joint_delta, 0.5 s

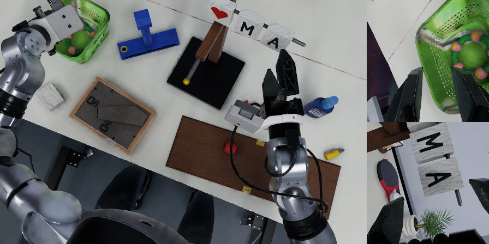R joints -48 -64 22 -26 -24 20 27, 380 -106 279, 91 42 -4, 5 0 100, 78. L joints -46 77 -24 7 -6 46 -43, 368 352 130, 68 17 -71, -47 -64 -60, 29. Camera 133 -37 833, 18 7 -98, 37 -93 0

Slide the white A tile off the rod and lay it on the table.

R489512510522474491473499 L500500500500500500500501
